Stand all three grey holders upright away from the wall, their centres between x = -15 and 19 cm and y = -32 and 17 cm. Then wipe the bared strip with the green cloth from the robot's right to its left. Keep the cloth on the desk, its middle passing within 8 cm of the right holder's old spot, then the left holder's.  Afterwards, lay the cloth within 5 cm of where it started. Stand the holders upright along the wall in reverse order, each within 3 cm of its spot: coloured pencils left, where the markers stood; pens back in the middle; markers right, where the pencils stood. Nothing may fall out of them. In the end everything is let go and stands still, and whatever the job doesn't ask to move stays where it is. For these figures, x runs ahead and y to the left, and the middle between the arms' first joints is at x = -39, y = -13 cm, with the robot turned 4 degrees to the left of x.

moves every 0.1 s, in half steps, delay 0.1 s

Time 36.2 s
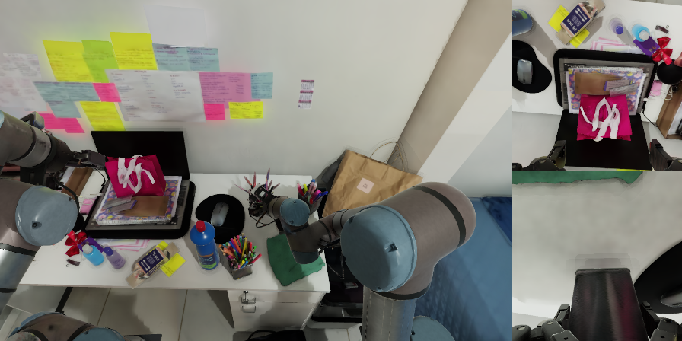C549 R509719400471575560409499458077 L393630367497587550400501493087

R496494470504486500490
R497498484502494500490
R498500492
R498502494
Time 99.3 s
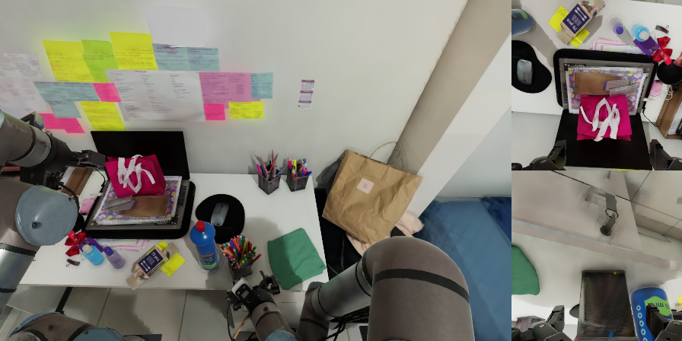C549 R496720331472561575406500465087 L393630367497587550400501493087

hold
hold
hold
hold
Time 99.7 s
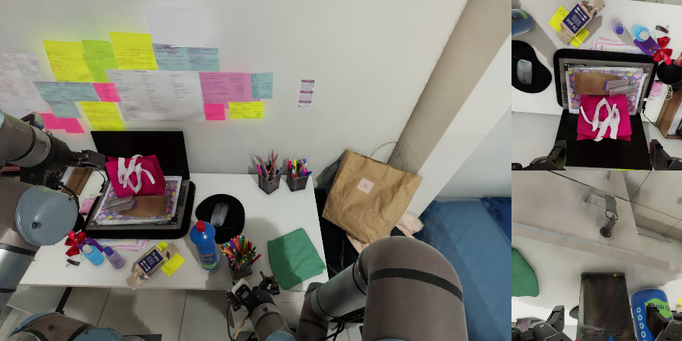C549 R496721331472561575406500465087 L393630367497587550400501493087

hold
R489510523
R472536566
R465550590
R471546580
R481534559
R490520535
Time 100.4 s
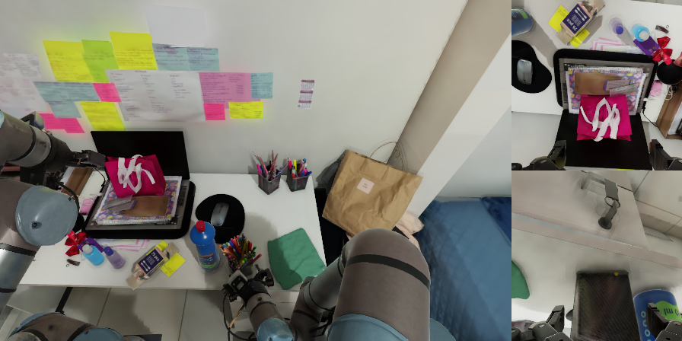C549 R492725339472560575406500465087 L393630367497587550400501493087

R495510518
R499506510
R500502504
hold
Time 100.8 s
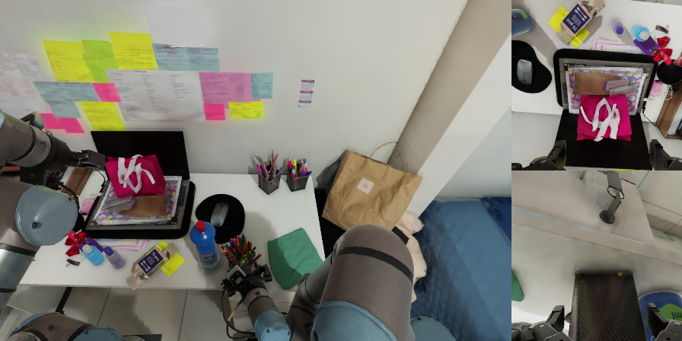C549 R491727342472560575406500465087 L393630367497587550400501493087

hold
hold
hold
hold
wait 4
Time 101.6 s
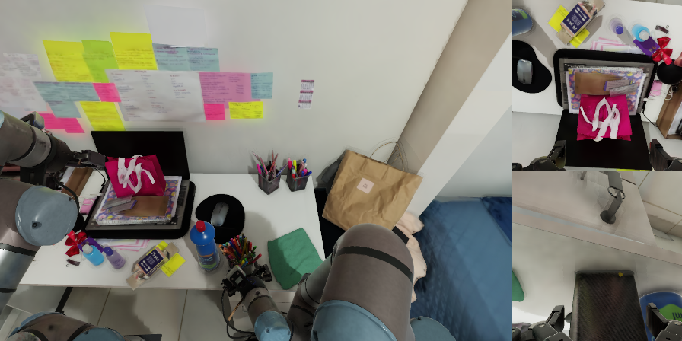C549 R492727342472561575406500465087 L393630367497587550400501493087

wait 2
R500502500500500500460
R500502500500500500460
R500502500500500500460
hold
